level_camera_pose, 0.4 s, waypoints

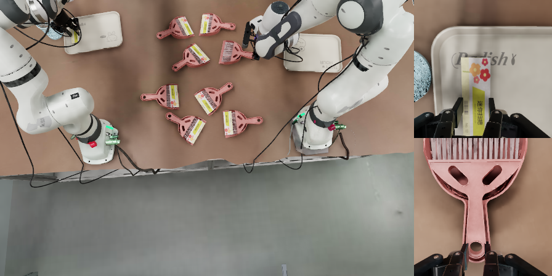R 239 1143 693, -10 99 2, 19 0 98, 24. L -725 1136 829, 1 100 1, 98 -1 19, 40. Camera 1161, -1 98 22, 100 1 0
R560786423490599502519500598024 L319784457501600501598499519040

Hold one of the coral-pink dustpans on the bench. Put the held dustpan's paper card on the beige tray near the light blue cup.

R560786423490599502519500598000 L319785457501600500598499519050
